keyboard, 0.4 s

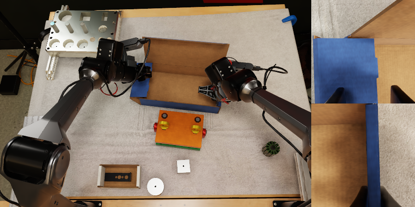R 157 816 356, 5 94 33, 99 0 -15, 8. L -91 766 409, 50 81 32, 87 -48 -14, 40. Camera 853, -6 93 37, 100 7 0

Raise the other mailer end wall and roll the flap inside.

R> x8 L> d2 f9 w2 i2 j10 x9
